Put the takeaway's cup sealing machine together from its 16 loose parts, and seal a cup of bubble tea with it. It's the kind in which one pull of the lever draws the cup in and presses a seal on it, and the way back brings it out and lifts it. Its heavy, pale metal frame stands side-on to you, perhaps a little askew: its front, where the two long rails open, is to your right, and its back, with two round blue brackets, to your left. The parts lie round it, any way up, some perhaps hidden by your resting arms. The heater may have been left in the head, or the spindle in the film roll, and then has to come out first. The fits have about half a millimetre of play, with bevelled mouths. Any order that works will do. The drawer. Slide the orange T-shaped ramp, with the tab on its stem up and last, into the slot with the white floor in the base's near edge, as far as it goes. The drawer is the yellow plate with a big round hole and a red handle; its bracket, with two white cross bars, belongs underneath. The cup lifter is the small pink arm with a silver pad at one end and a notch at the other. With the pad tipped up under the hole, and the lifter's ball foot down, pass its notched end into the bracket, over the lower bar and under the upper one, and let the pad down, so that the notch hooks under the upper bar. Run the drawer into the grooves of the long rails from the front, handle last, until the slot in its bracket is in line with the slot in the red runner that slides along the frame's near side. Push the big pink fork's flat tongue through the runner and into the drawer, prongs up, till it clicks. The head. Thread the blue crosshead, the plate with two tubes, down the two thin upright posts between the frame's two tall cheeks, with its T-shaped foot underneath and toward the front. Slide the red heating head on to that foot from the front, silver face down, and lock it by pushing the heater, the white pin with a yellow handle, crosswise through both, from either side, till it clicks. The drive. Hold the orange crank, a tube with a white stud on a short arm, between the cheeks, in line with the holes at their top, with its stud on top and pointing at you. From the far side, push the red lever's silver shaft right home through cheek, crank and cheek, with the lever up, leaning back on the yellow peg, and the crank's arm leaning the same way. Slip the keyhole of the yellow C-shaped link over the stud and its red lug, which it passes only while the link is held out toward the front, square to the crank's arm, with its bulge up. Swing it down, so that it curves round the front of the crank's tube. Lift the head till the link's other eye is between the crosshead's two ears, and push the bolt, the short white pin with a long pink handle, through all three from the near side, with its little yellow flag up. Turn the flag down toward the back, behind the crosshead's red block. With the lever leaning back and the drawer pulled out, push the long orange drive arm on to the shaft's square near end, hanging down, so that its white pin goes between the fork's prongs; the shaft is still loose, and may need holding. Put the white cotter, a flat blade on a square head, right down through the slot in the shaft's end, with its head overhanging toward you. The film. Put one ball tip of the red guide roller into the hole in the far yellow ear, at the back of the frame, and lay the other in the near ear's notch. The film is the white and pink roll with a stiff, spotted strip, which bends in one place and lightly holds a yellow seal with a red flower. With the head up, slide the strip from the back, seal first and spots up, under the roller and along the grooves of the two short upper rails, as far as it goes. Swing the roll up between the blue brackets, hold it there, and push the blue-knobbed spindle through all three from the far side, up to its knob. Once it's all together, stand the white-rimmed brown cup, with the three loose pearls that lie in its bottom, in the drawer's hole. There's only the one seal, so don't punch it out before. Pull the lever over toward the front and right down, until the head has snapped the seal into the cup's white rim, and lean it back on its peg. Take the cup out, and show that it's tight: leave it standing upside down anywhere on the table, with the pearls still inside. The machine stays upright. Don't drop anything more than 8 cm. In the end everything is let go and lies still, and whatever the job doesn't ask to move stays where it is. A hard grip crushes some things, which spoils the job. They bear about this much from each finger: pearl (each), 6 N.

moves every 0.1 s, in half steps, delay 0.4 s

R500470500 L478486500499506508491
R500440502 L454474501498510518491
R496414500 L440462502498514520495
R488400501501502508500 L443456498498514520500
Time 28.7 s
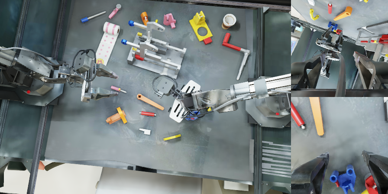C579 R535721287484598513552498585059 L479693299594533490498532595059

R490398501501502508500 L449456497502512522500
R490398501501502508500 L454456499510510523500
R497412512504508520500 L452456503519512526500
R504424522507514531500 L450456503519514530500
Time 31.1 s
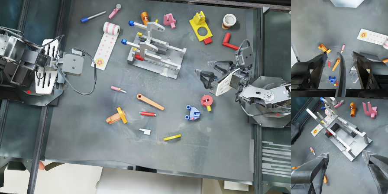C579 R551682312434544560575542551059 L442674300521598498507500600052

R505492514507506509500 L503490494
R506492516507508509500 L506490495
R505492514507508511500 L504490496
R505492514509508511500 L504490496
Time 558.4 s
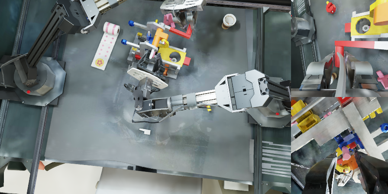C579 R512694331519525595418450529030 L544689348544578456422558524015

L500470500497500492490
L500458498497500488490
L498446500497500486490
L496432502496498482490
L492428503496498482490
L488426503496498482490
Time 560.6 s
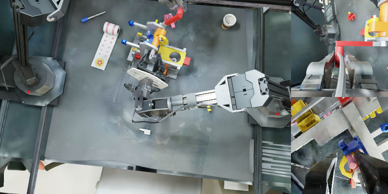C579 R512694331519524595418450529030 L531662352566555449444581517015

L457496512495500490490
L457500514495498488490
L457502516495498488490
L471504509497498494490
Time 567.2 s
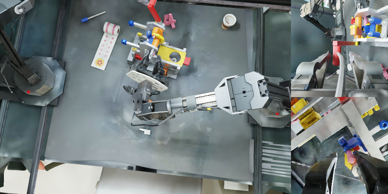C579 R511692327520524595419450530030 L507661361575537445461592509038

R485500431498500498528 L451510457518512502500
R481500415498498500516 L447510451522514504500
R488502437 L464508465514510503500
R504504461486494505500 L462512462519514504500
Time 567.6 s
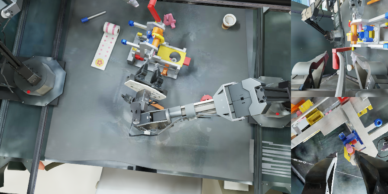C579 R510691319520524595419450530042 L498659355573541445461591516048

R520510482473494509500 L455516448527522507500
R517498492477496510500 L468512459523518506500
R524494496473494513500 L468512459525518506500
R530500495467490515500 L462516458529520505500
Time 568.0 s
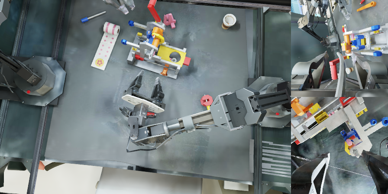C579 R508693307518526595418451529057 L490661349569548446461588529048

R536502494460488518500 L455516450535526507500
R538500494458490518500 L455516450535528509500
R540504496457490516500 L455518450535528511500
R540506498456490519500 L457518454537526510500
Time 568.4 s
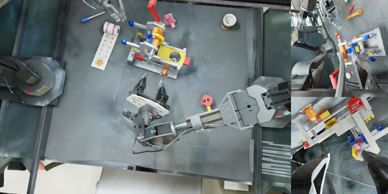C579 R512695307513543590420452535057 L483662341560560447463580548048

R540508500456492519500 L457518454537526508500
R540510498458492518500 L459520456537528508500
R540512496457492516500 L458520458535526511500
R540512496457490516500 L460520458537526510500
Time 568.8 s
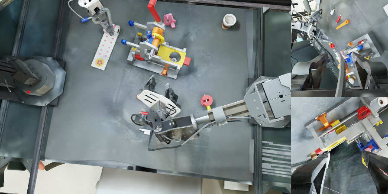C579 R518696305501564576421454540058 L475663332549574453469565570048

R540512496457490516500 L457520456537526510500
R538512494457490516500 L457522456537526510500
R538514494455492517500 L455524452537526510500
R539514492455492517500 L453524450537526510500
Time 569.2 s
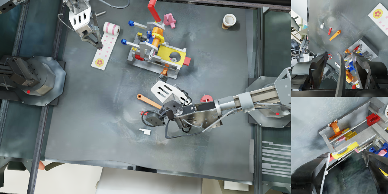C579 R525698305490581558423457547058 L466665324538585465480545587048

R535514492459492516500 L450522447533524509500
R533514493463494514500 L450524447531522509500
R525512491469496511500 L460520458527516509500
R523512494471498511500 L458522458521514508500
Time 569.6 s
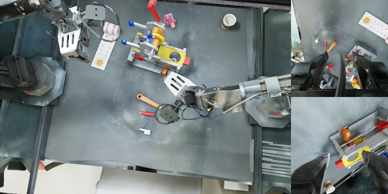C579 R532699304479591535423462552058 L457667314529593480494523597048

R521512492471496511500 L455524452517510508500
R521512492471496511500 L450524447517508506500
R516512494479500506500 L468520463513508507500
R521512494473498509500 L490514483509506505500
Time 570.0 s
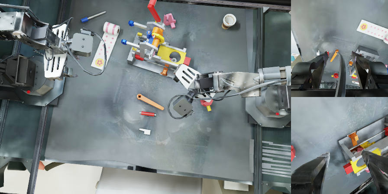C579 R537700303471594516423467555058 L448668305525596491504508600048

R529514491465494512500 L504512502507498505500
R536514494457496514500 L508512503504498504500
R535514492455498515500 L508512501
R535514488453500515500 L508512501
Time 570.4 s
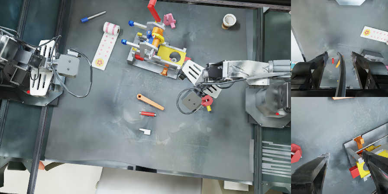C579 R540701302466594502422471555058 L441670297524597495510503599048

R535514486451498515500 L508510501
R535512488451498515500 L508510501
R535510488451498513500 L508510501
R535512488451498513500 L508510501
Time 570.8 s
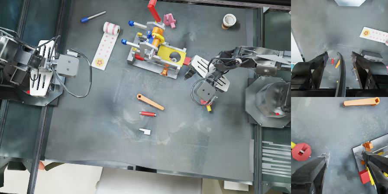C579 R547703302458588478420476555058 L441670298523597496509502600048

R535514488451496513500 L508510501
R535512488451496513500 L508508501
R535512490451496511500 L506506499
R537510488449496511500 L504506500
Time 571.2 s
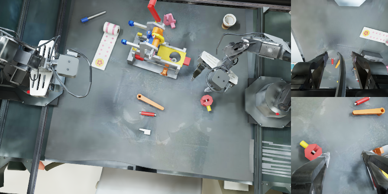C579 R553704301453576455419482555058 L441670298523597496509502600048

R537508488451494513500 L504506502
R537508490451494513500 L504506500
R535506490451494513500 L504506500
R533518489455496513500 L504504500
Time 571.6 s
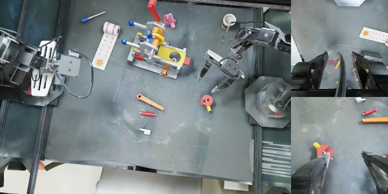C579 R560706300451558435416489553058 L441671298523597497509501600048

R529532491461496510500 L504504500
R517544492472500505500 L504506500
R508544495484502502500 L504506500
R502542498492504501500 L504506500
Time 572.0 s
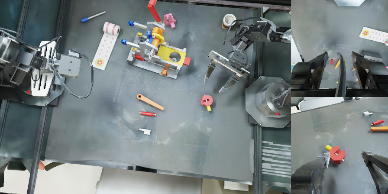C579 R566708299452535420413495550058 L441671298523597497509501600048

R498536500496504498500 L504504500
R498530500496504498500 L504504500
R496524500 L504504500
R498520498496504498500 L504504500
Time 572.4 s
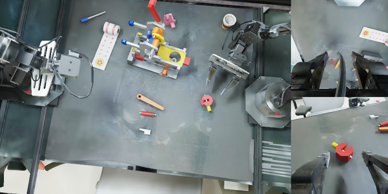C579 R569716298453526416412497548058 L441671298523597497509501600048

R498518498 L504504500
R496518498 L504504500
R498518498 L504504500
R498516496 L504506500
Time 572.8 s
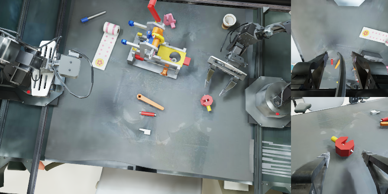C579 R569720298453526416412498548058 L441671298523597497509501600048

R498510496 L502504500
R498506496
R500502496494504501500
hold
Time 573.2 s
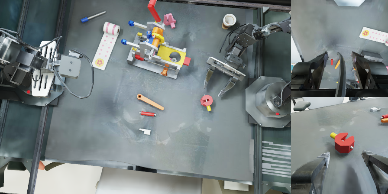C579 R569723299453526416412498548058 L442671298522597497509501600048

hold
hold
hold
hold
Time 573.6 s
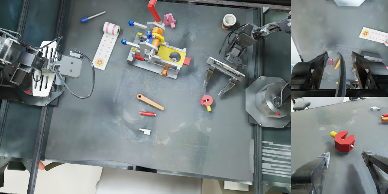C579 R569723298453526416413498548058 L442671298522597497509501600048

hold
hold
hold
hold
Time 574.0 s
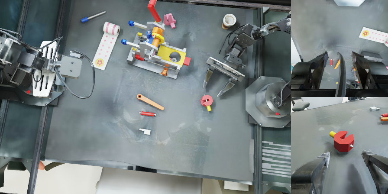C579 R569723299452525416413498550058 L442671298522597497509501600048

R497502492
R495502488
R495502488
R494504484
R494506482502498500500
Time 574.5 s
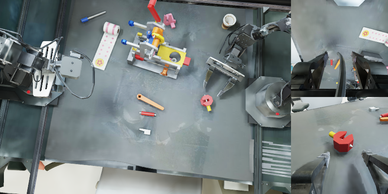C579 R568723299451525416414499550058 L442671298522597497509501600048

R494506482
R494506482
R492504481
R494504482
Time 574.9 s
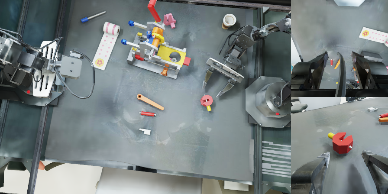C579 R567724297450524417414498552058 L442671298522597497509501600048

R494506482
R494504482502498500500
R496504482
R494504482
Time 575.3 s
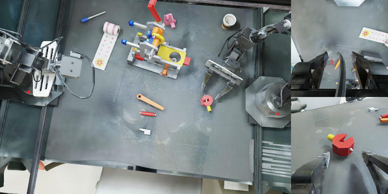C579 R566724295449525417414498552058 L442671298522597497509501600048

R494504481
R494504482
R494506482
R496506480502498498500
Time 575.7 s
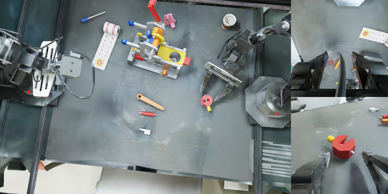C579 R565725294449525418415498552058 L442671298522597497509501600048

R496506482
R499504486
R499502490
R501502492
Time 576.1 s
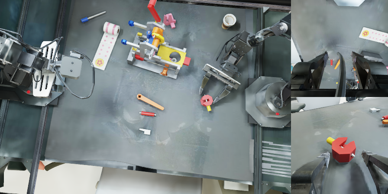C579 R564725292449525418415498552058 L442671298522597497509501600048

R501502492
R501500494
R501502492
R501500492
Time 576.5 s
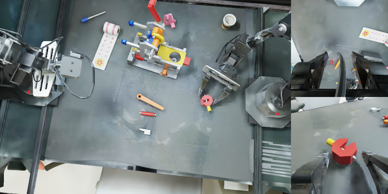C579 R564726291449526418415498552058 L442671298522598497509501600048

R501500494
R501502492
R501502492
R501502492
R501502494
R501502494
R501500494
R501500494
R501500494
R501500494
R502500496
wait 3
R500500498502498500460
R500500500502498500460
